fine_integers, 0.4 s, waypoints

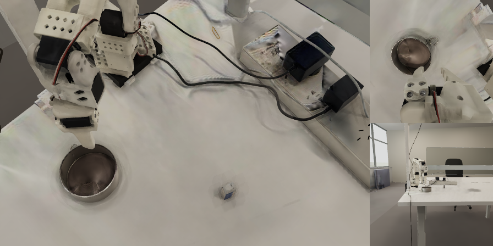R 82 -146 68, 1 1 -100, -73 69 0, 28. Camera 325 -225 530, -31 34 -89, 73 68 0
8243,-14609,6768,-12385,28774,50,2762

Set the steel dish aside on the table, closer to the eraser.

8047,-15014,5638,-12202,28862,236,2794
